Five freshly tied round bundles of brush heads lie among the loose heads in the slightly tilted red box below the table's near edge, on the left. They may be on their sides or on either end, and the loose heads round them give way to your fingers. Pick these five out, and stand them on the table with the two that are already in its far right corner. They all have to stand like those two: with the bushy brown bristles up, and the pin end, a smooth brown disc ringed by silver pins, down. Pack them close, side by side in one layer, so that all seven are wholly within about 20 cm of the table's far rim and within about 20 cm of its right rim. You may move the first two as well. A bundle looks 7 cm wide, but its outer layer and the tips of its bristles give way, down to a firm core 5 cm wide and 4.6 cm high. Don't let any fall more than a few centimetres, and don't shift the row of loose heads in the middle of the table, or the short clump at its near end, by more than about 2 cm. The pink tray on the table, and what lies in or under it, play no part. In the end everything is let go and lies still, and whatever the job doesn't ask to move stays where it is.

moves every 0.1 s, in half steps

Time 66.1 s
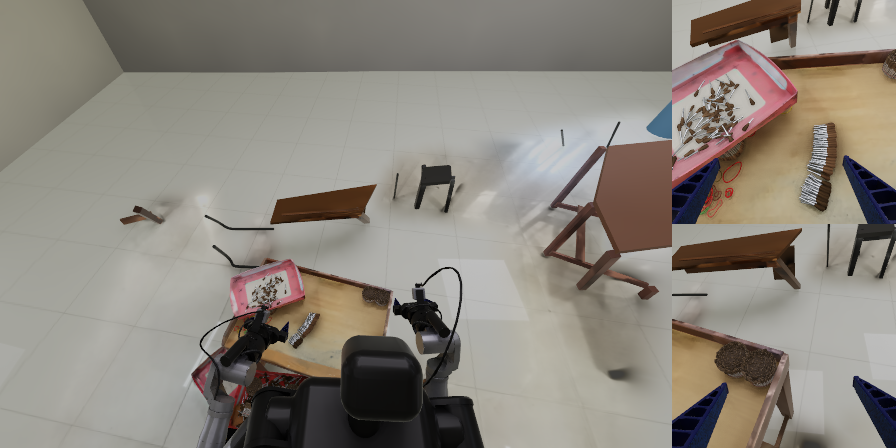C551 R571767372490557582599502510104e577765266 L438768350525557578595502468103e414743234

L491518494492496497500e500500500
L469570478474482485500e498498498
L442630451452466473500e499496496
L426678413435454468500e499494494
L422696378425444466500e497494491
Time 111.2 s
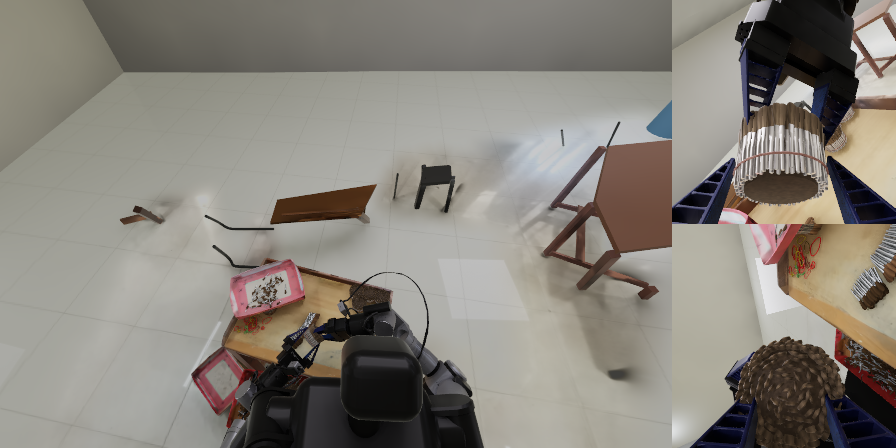C551 R474771335410543505542590491048e586755292 L476771335569493572559563450077e419742226

R509504508503500494490 L483504483502502502500
R518508513506500491490 L466508465
R523508518508500489490 L458522464506512513500
R523506518506502491490 L461528471513520521500
R523506520506502491490 L465530481518524524500
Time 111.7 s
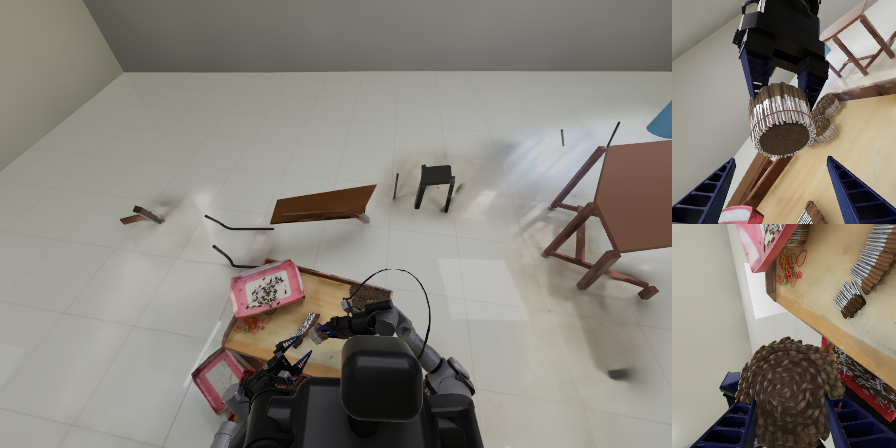C551 R479774338413549507549587494048e588753294 L469775328577495564547572449077e415739227

R521508518508502489490 L470532484518526524500
R523506520508502489490 L472530489518526526500
R521506518506500489490 L472530489518524526500
R523508518506500489490 L472530489518524524500
R523508520508502489490 L472530489516526523500
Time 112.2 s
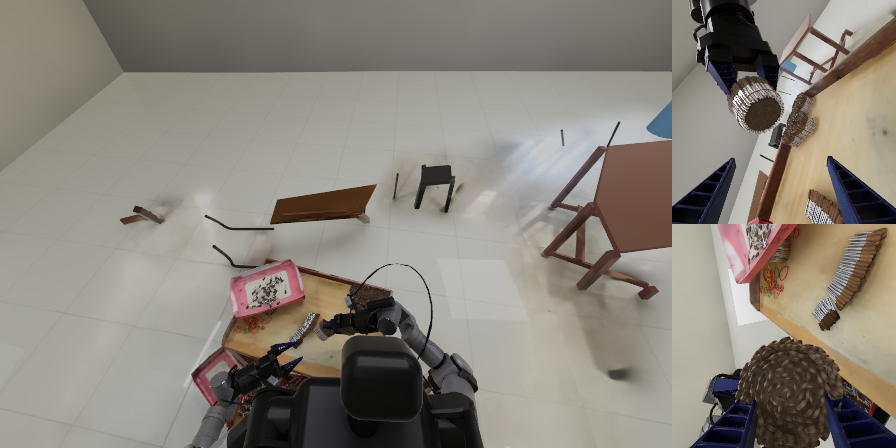C551 R485776342418557511557582499048e590750297 L462782324590505544518587454077e408739239

R523508520508502489490 L474530489516526523500
R521506518506500491490 L474530487518526524500
R521508516506500489490 L474530487518524524500
R523508518506502489490 L474528487516524523500
R521506518508502489490 L474528487516526523500
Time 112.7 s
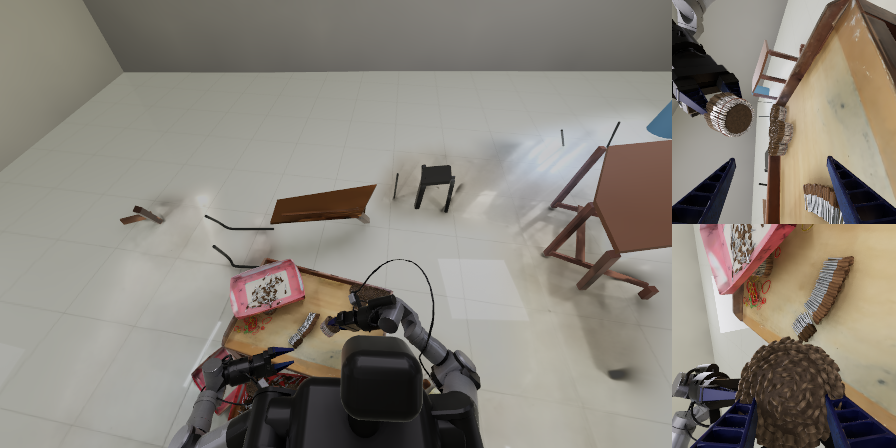C551 R490778346423563514564577502048e592748298 L456789321595518526492594467077e404738249

R523508518508502489490 L472530487518526524500
R521508516506500491490 L472530487516526523500
R523508518506500489490 L474528487516526523500
R523508520506502489490 L474528489516526521500
R523508518506502489490 L474528487516526521500
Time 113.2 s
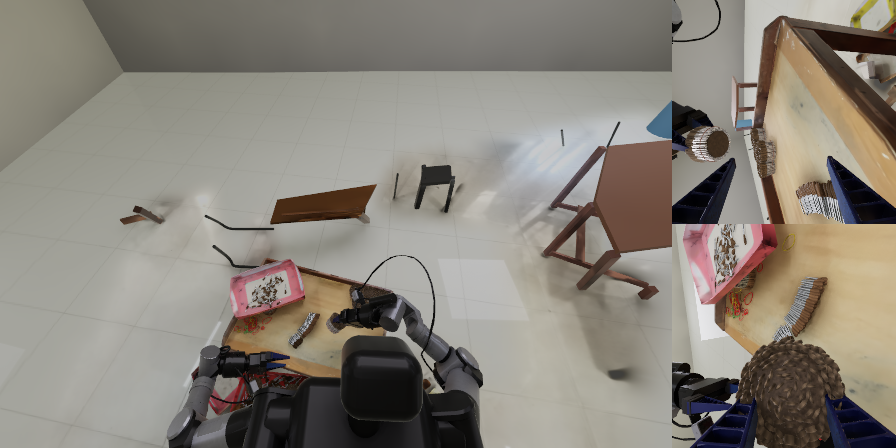C551 R496781350430569519571570505048e594745300 L449797317593537506464593489077e401735258

R523508516506500489490 L472528487516528523500
R521506518508500489490 L472528485516528523500
R523508520508502489490 L474528487516528521500
R523508518506502489490 L474528485517528519500
R521506516506502489490 L474528487517528519500
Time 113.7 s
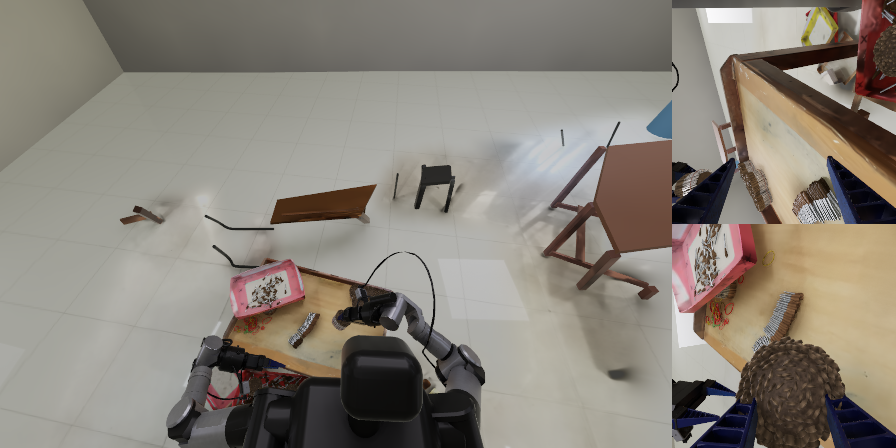C551 R502783354438574524578563508048e596743302 L442805313583554491447584515077e399733264

R521506518506500491490 L472528485515528521500
R523508518506500491490 L474528487515530521500
R525508519506502489490 L474528487515530521500
R523508518508502489490 L474528487515530519500
R521508518508500489490 L474526487515530519500
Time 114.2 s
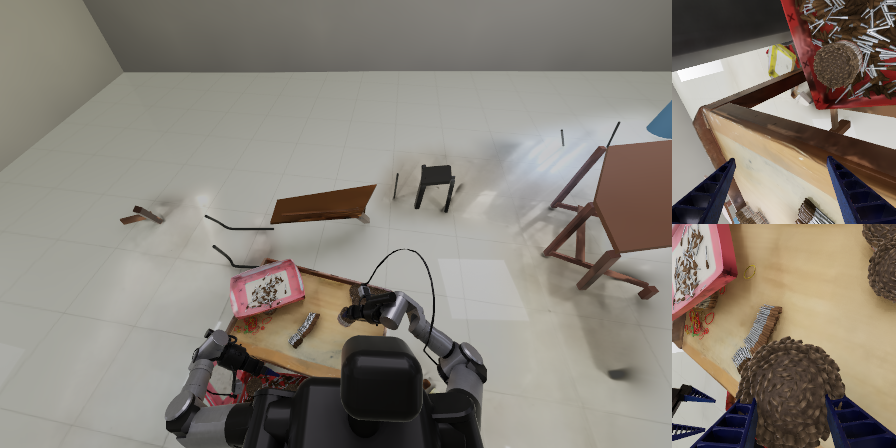C551 R507785359444578528583555511048e597741303 L434813309567571479440569540077e398730267

R523508518506500489490 L475526489515530519500
R523506518506502489490 L476526487515532519500
R523508518506502489490 L474528487515532519500
R523508518506500489490 L474528487515532519500
R525508521508500489490 L474528485513532519500
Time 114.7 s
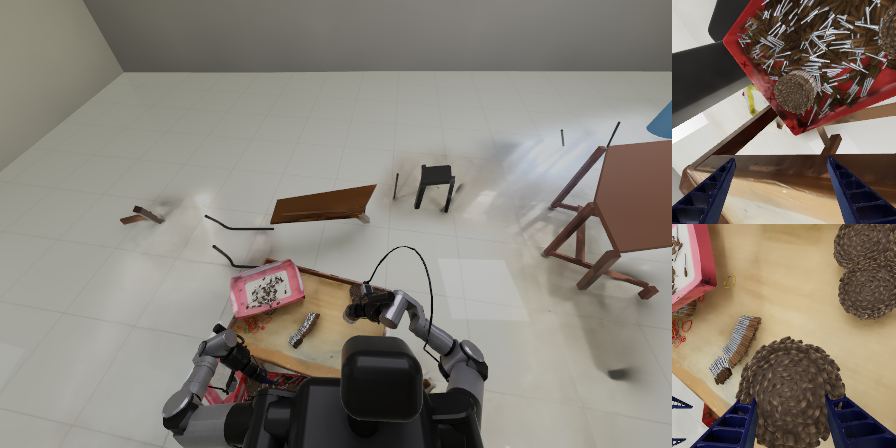C551 R512787362451581532587547513048e597740304 L428819306549583473443553563077e396728267

R525508519508502489490 L475528483513532519500
R523508516506502489490 L474528485513532519500
R521506518506502489490 L475526483513532519500
R523506520506502489490 L477526484513532519500
R523508518506500489490 L477528484513532517500
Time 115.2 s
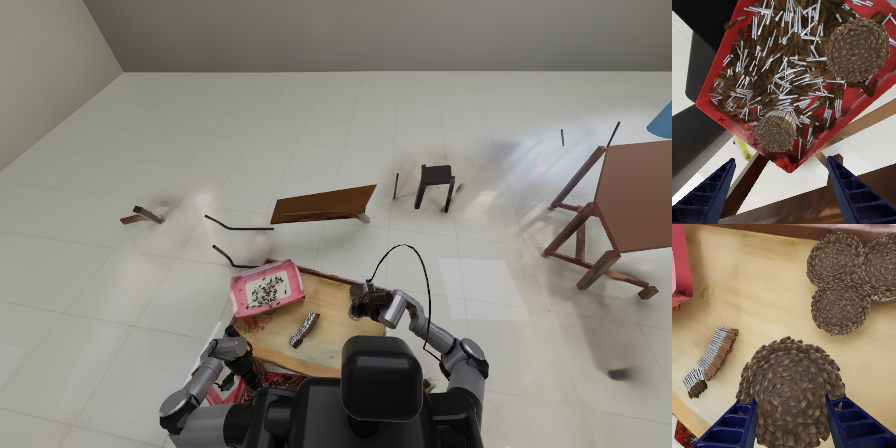C551 R519790367460584538592537514048e598738305 L420827302523594474458534584077e395725265

R525508519506500489490 L476528486511532516500
R525508519506502489490 L477528484511532518500
R525506519508502489490 L480526486513532519500
R523506518508502489490 L482526487513532519500
R523508518506502489490 L484526489511532518500
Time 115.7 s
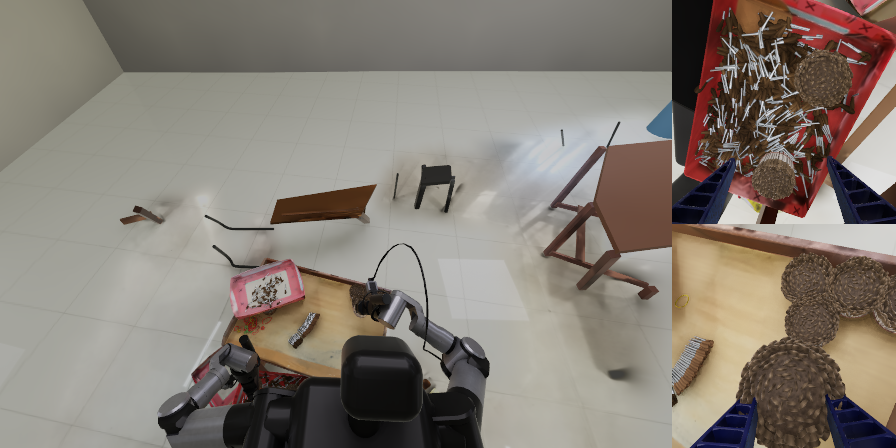C551 R524792371468585543595528515048e598738306 L414834300501598481478519596077e395724263

R521508518506500491490 L486528489511532518500
R523506518506500489490 L489528492511532518500
R525506521506502489490 L492528490509532518500
R523506520506502489490 L493528495511530518500
R523508518506502489490 L495528495511530518500e516530477
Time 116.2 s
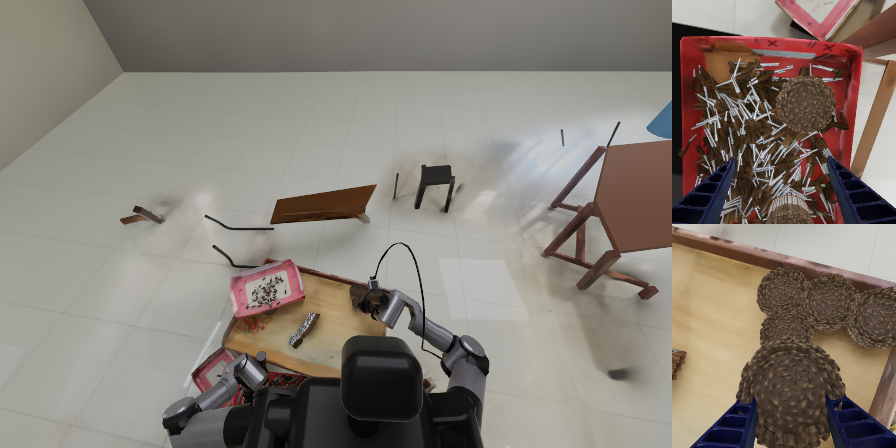C551 R530794375477585548597518515048e598737307 L408841299477597496507506600077e397729260

R523508518508500489490 L499526496509530518500
R523508518508500489490 L500526498509530520500
R525506519506502489490 L502528500509530520500
R523506518506502489490 L504528501509530520500
R521506518506502491490 L500526502509526520500
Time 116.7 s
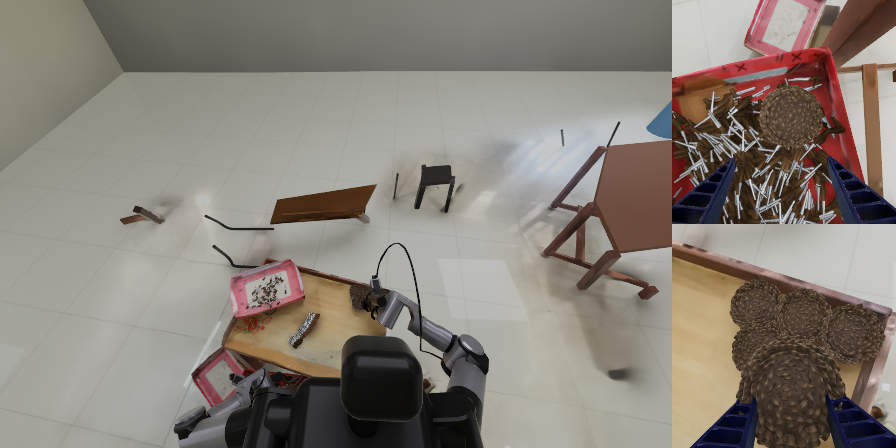C551 R536796379486584552599508515048e598736307 L408848301461591514534500594077e402737256

R518506513505500493490 L500522500507522518500
R514502513505500495490 L500518498504518513500
R509502508 L498510498501510506500
R507502507501500496490 L498508500503508507500
R509502508503500494490 L499508506504510509500
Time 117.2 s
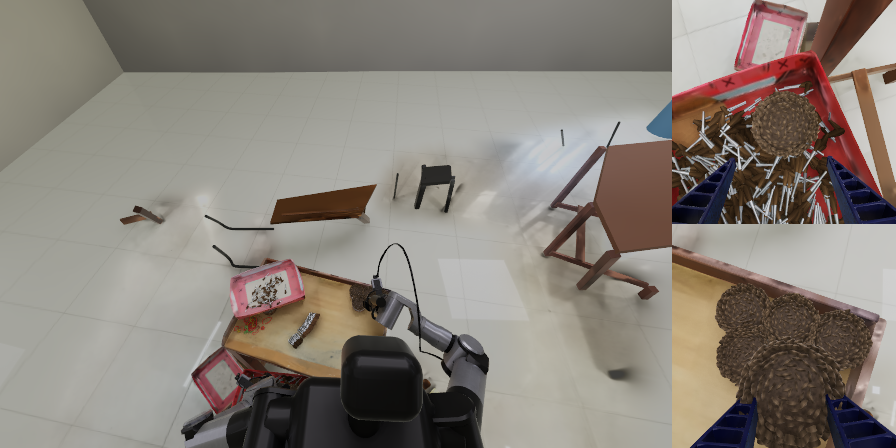C551 R539797381488583554599504515048e598736307 L407851301455586523545500590077e405741254

R508500510 L504512501503510507500
R507502507503502496490 L498510502503510509500
R509502508 L500510502503512509500
R505502505503500496490 L502508500503510507500
R503498505 L500504500
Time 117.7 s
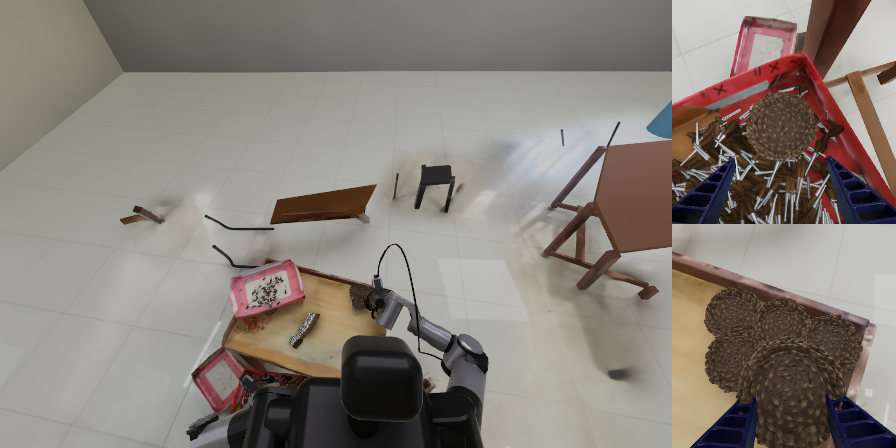C551 R541798383492582556599500514048e598736307 L408853302452582529553501585077e408744253

hold
hold
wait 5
R500530502 L493514505
R500556502 L486524508
R503558494 L486520508
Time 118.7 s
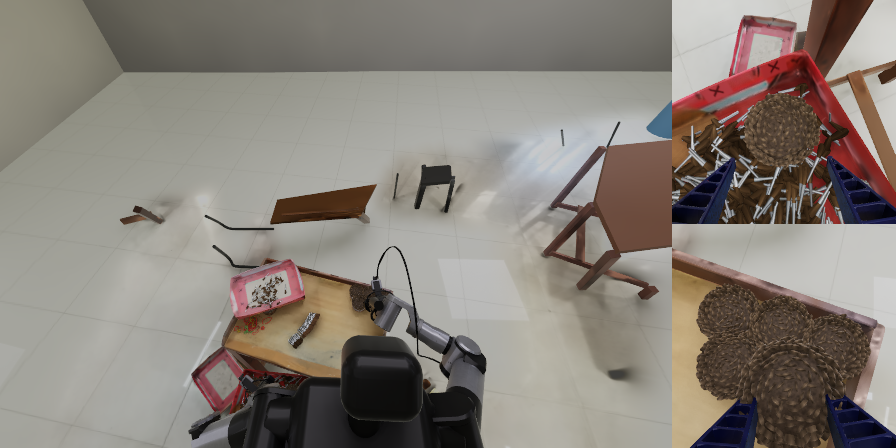C551 R541804384492582557599500514048e596738306 L406856302452582530553501585077e409746254

R503546496 L484524509
R500540498 L483528513
R501540494 L481526513
R501532496 L484522509
R501526496 L487518506
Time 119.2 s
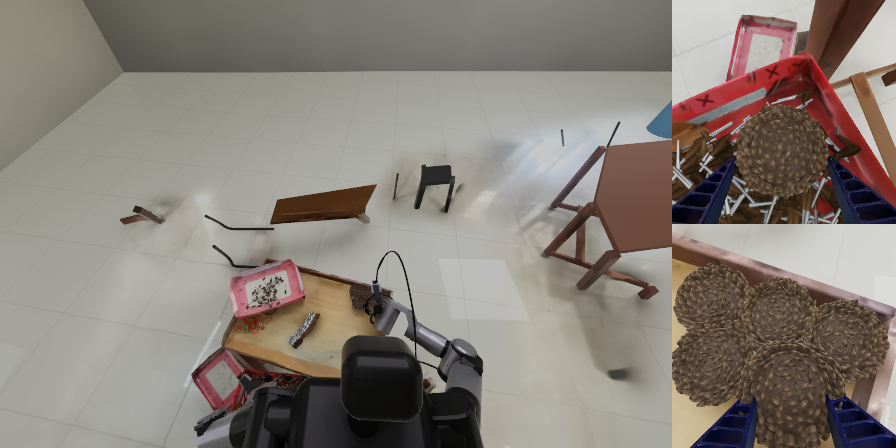C551 R541812384492582557599500514048e595741304 L402863304452582530553501585077e412748256

R501522496 L491514506
R500520498 L493512507
R498516498 L495510505
R499514496 L495508505
R501514496 L495508505
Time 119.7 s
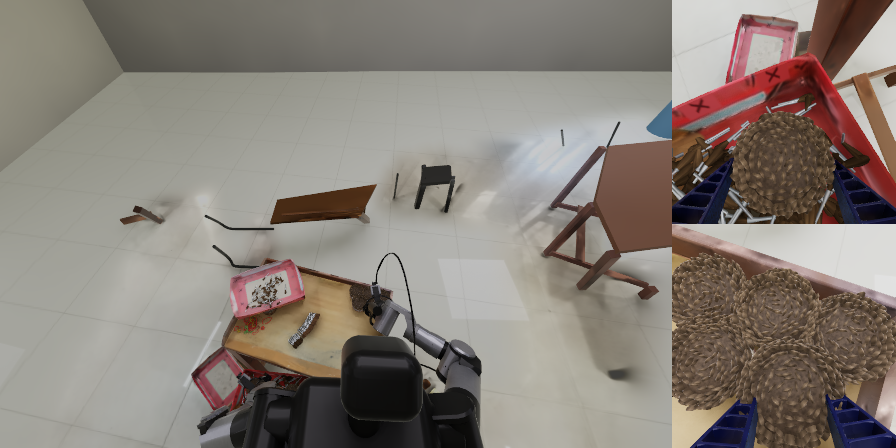C551 R541815384492582557599500514048e594742304 L401866305452582529553501585077e413750257

R501516496 L495508505
R500514498 L495506503
R498508498 L497502504
R498504498
R498504498
R500504498
R500504498
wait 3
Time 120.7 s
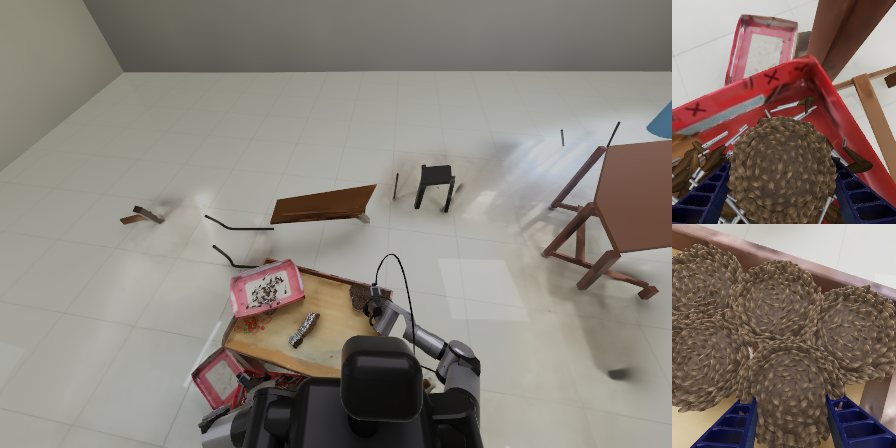C551 R541817383492582557599500514048e593743303 L400867306452582530553501585077e414750258

hold
R500500498500500500514 L500500500500498500460
R500500500500500500513 L500500500500498500460
R500500500500500500512 L500500500500498500460
L500500500500500500460
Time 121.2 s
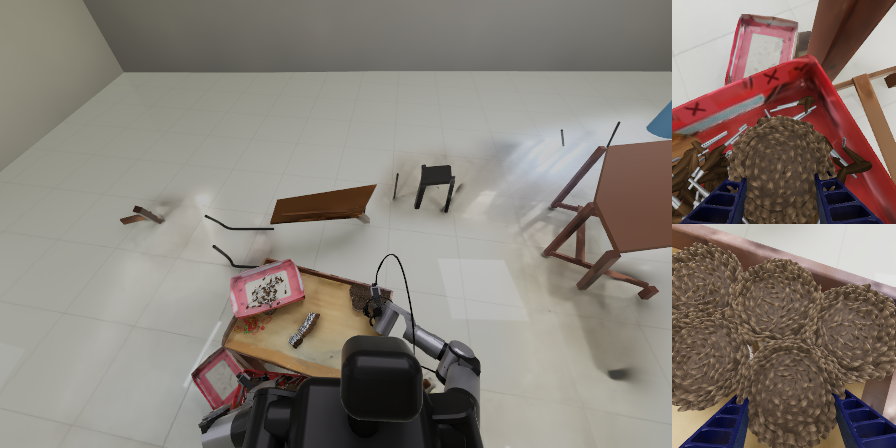C551 R541818383492582557599500514060e593743303 L400867306452582529553501585049e414750258

L500500500500500500460
L500500500500500500460
hold
R502470498
R505440497
R502430502502500502500
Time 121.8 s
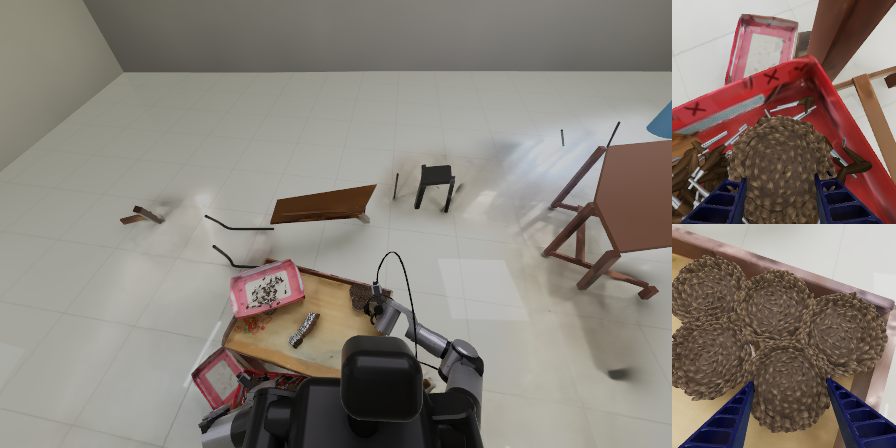C551 R542811382492582556599500514060e597741303 L400867306452582529553501585049e414750258

R517442487501498508500
R536450472498498512500
R542460471498498510500
R538464468500498510500
R546468462498496512500
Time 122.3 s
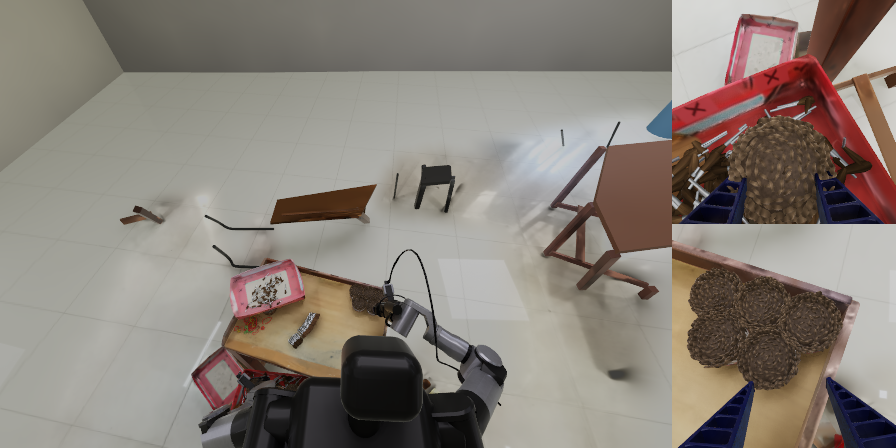C551 R550800376483582555598509516060e610735298 L400867306452582529553501585049e414750258

R545474463498496510500
R545468467501496506500
R544462461501494504500
R541464467503494505500
R545456463506492501500 L507472495
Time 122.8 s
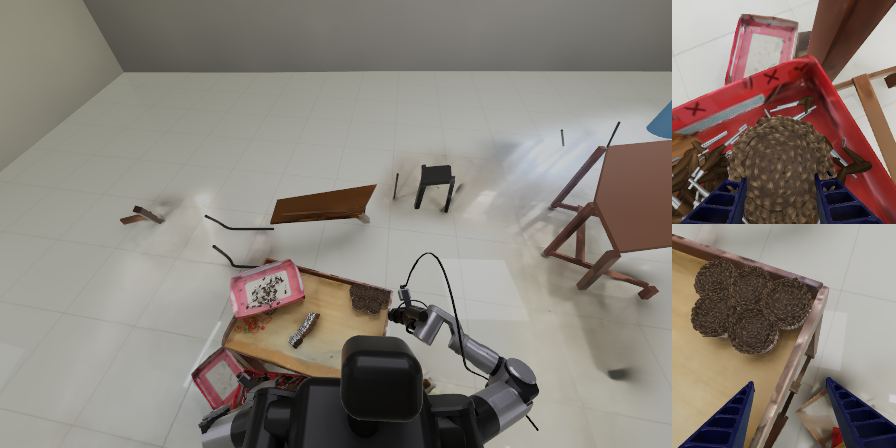C551 R562791367476580555597514521060e625724286 L400866306451582529553501585049e413749258

R555444455507490495500 L516444491
R557434453510488492500 L523430494500502498490
R553432453512486490500 L531432497501504496490
R555432455512486488500 L533434506501508494490
R555434455512486488500 L537436511501512494490
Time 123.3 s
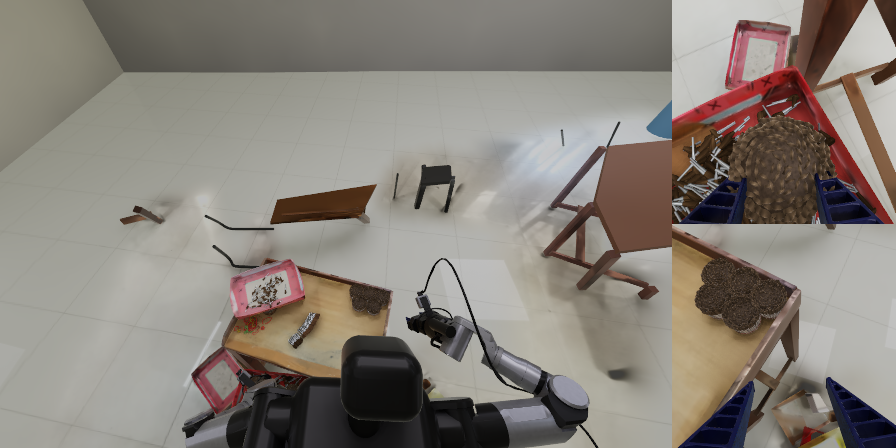C551 R575776356476577559595505532060e636703272 L405851305453583531555500583049e405741255

R532462471507492493500 L521460510503508496490
R508492487 L510488502
hold
hold
hold
L489482502499498504490e493490503
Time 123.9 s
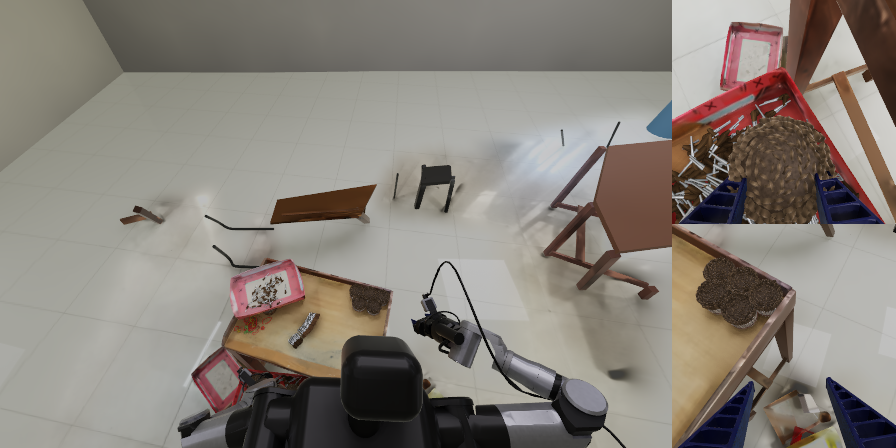C551 R579771353476576561594501535060e637691268 L407845306455583533558499582049e402737255

L458440509496494513490e477468512
L428386515492492523490e460440521
L423346519491496529490e453420526
L438336507487500528490e458414529
L458358494486502524490e469424525
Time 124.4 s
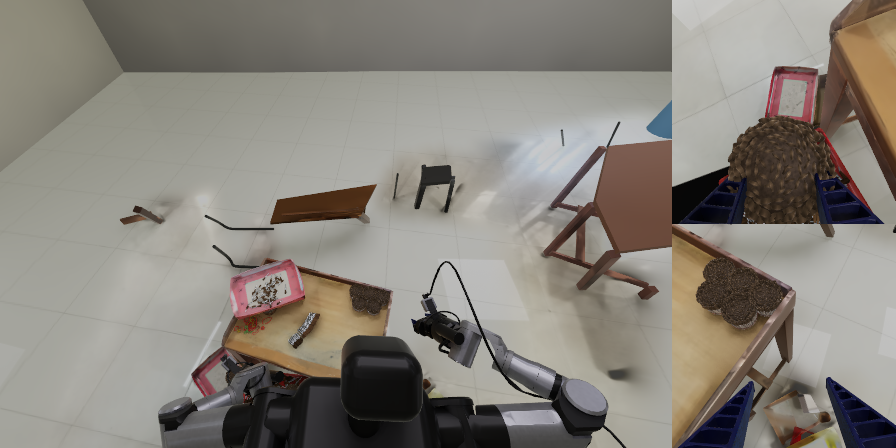C551 R579771353476576561594501535060e637691268 L392817308438575523552517583049e394723260

L478406496491504517490e483450517
L496462497497502506490e495480507
L502492498
hold
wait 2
L521506510499502496490e503512505
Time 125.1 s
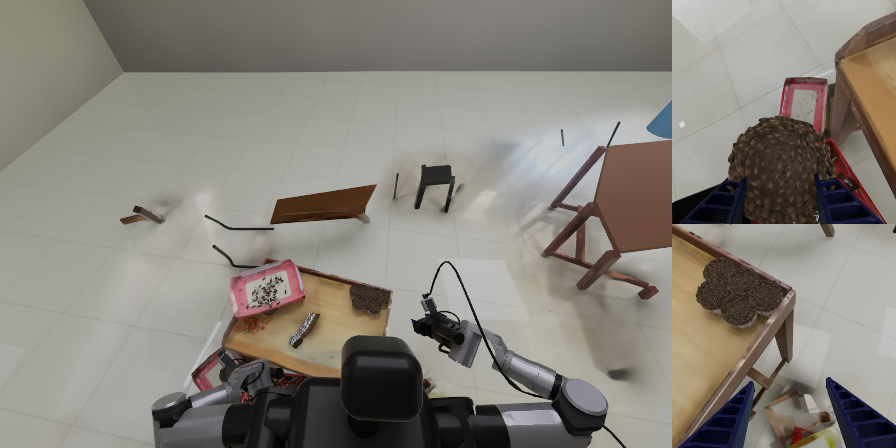C551 R579771353476576561594501535060e637691268 L390805307434572522552524582049e393718262

L583518537500506480490e514540513
L667524575502516458490e527572529
L739506606504528444490e546592549
L780472618507542436490e563600568
L793436610511552437490e575590581
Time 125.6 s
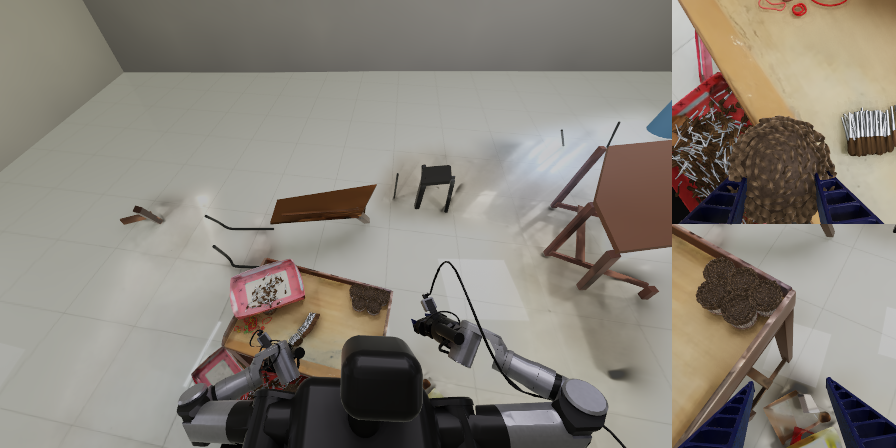C551 R579771353476576561594501535060e637691268 L435807325470590531572501569049e401735270

L766410583514554446490e579572581
L714408551514550458490e570550572
L630434525509532475490e547528545
L551470511504512491490e521510520
L511492506
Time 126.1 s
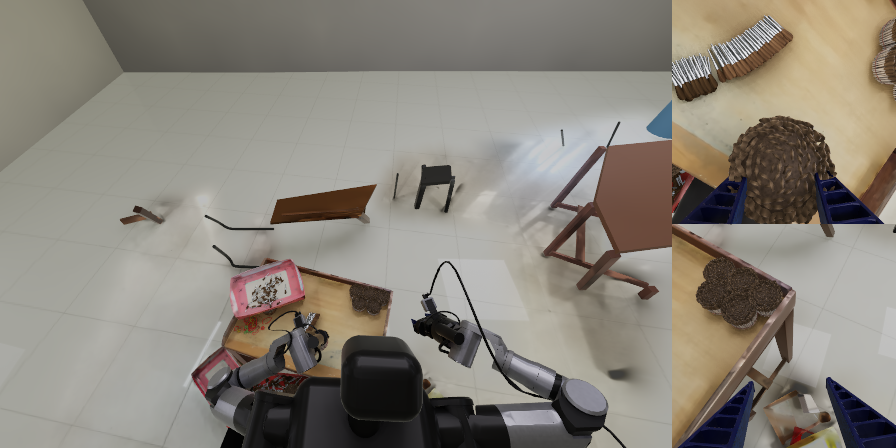C551 R579771353476576561594501535060e637691268 L479791336510591541587472541049e415746285

hold
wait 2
L509502508502504498490e503502505
L532508526504510499490e517506517
L562518552508520501490e540512540
L589524571513530504490e559512557
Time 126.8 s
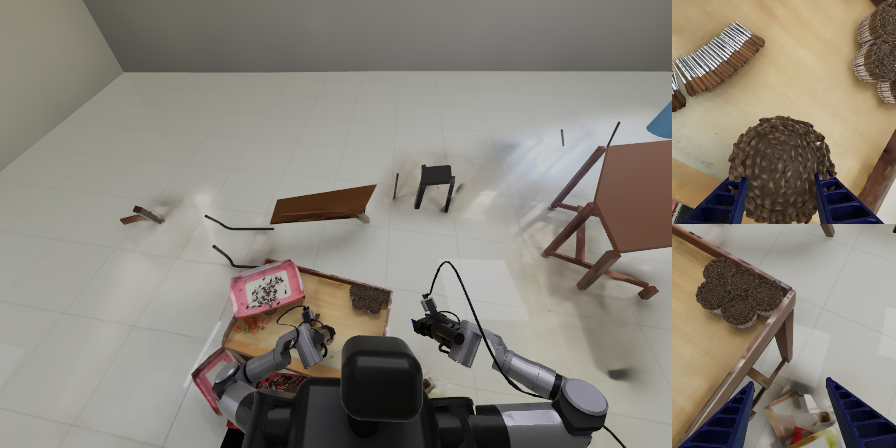C551 R579771353476576561594501535060e637691268 L488793344515589544591470530049e421748290

L609528581519538509490e573508568
L623528583522546514490e584502574
L630524580525550519490e592492574
L627516576530550524490e593484570
L616510566532548526490e591478559
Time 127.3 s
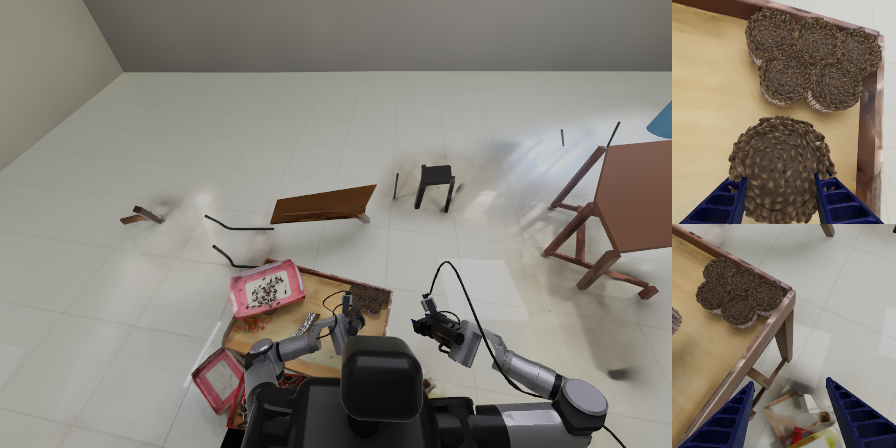C551 R579771353476576561594501535060e637691268 L520798364523580555597484483049e441747307

L598504556530542526490e579476547
L571500543526534523490e561478533
L542498526518520515490e537486519
L514500511507508505490e515494507
L504500503
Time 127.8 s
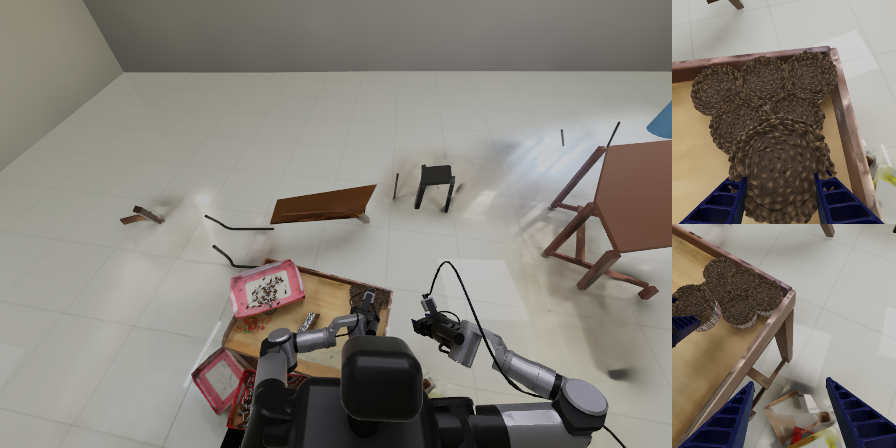C551 R579771353476576561594501535060e637691268 L533798371525574562593500463049e453743313

hold
hold
hold
L500530500498498500490
L500556500
L496554497
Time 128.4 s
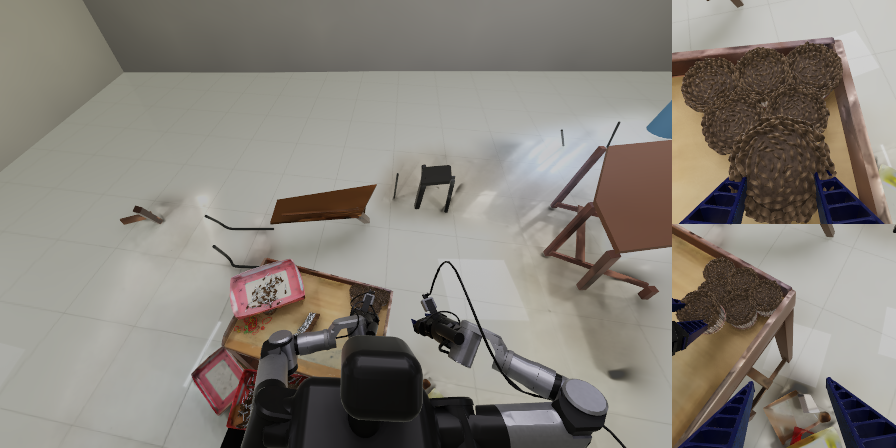C551 R579771353476576561594501535060e637691268 L533804371525574562593500463049e454745312

L498544500
L500538500
L496538497
L498530500
L500526498e506498503
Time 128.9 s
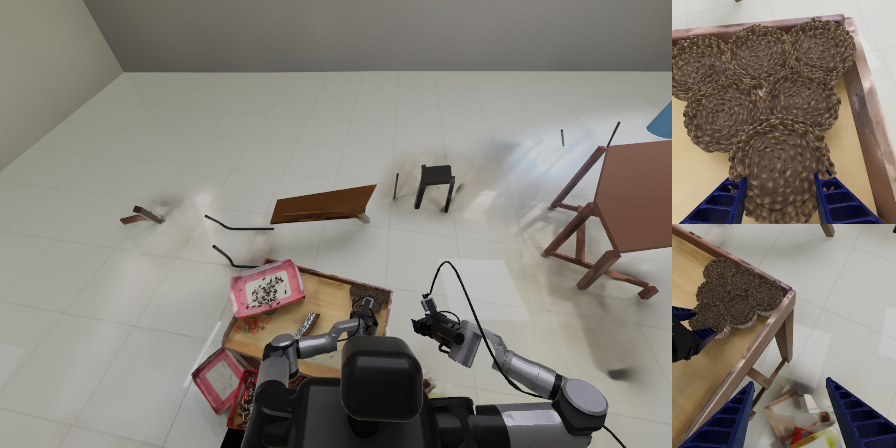C551 R579771353476576561594501535060e637691268 L533812371525574562593500463049e455747310

L500520498e503496505
L498514502
L498512502
L500512500
L500512498
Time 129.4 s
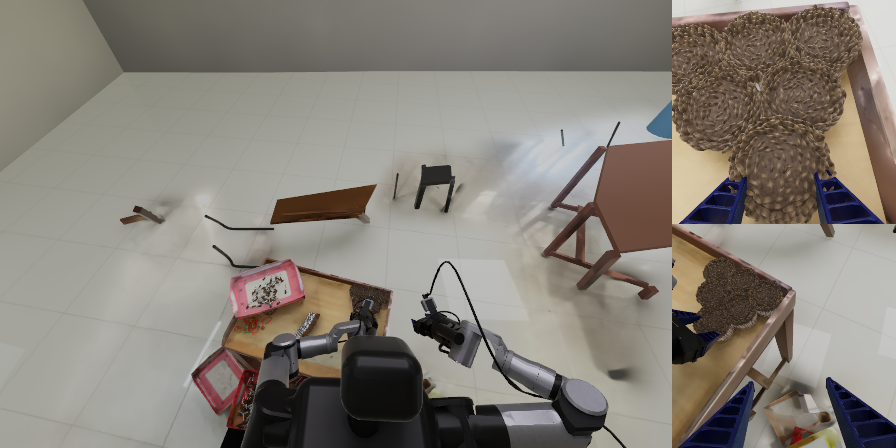C551 R579771353476576561594501535060e637691268 L533816371524574562593500463049e455747310

L498512500
L498512500
L500508498
Le503494507
Le501492508
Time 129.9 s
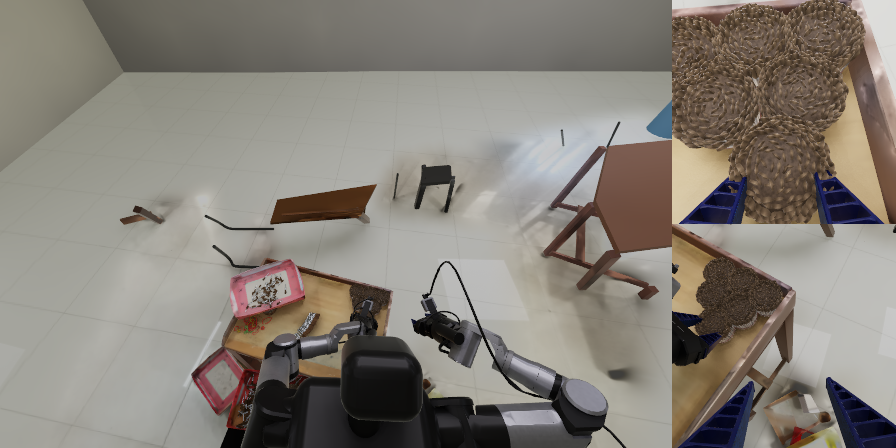C551 R579771353476576561594501535060e637691268 L533818371525574562593500463049e456747310

hold
hold
hold
L498500502498500500514
L498500502498500500513
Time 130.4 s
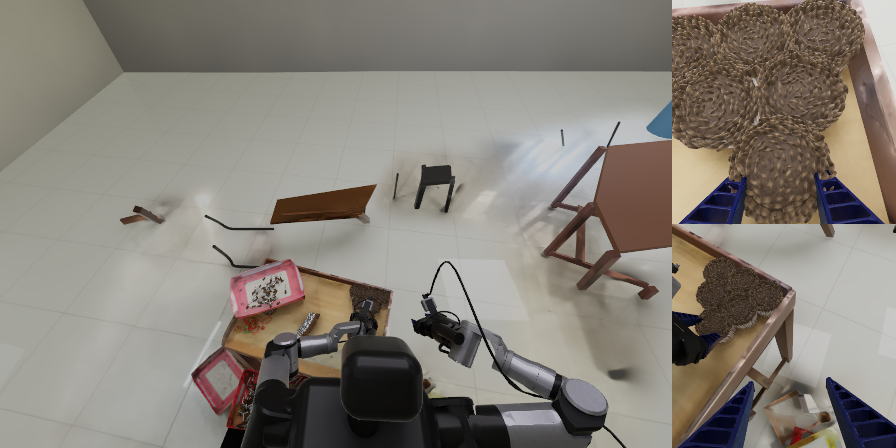C551 R579771353476576561594501535060e637691268 L533818371525575562593500463054e456746311

L498500502500498500511
L502498500
L502470498
L500442500
L495428493
